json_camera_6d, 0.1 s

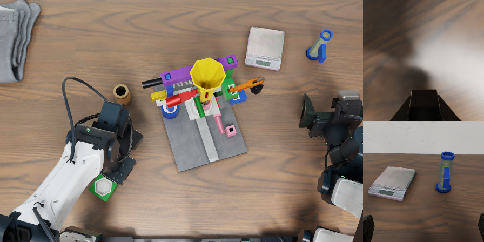R 345 -56 851, -4 -84 54, 100 -5 1, 90. L -162 117 875, -1 31 95, 86 50 -15, 18. Camera 925, 0 -33 -95
{"right": {"position": [0.345, -0.056, 0.851], "rotation": [-0.022, -0.537, -0.843, 0.999, -0.049, 0.005], "gripper": 0.090}, "left": {"position": [-0.162, 0.117, 0.875], "rotation": [0.518, -0.810, 0.273, 0.855, 0.495, -0.153], "gripper": 0.018}}

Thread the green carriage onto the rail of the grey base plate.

{"right": {"position": [0.345, -0.056, 0.851], "rotation": [-0.021, -0.538, -0.842, 0.999, -0.048, 0.006], "gripper": 0.091}, "left": {"position": [-0.159, 0.116, 0.869], "rotation": [0.531, -0.810, 0.251, 0.847, 0.502, -0.173], "gripper": 0.000}}
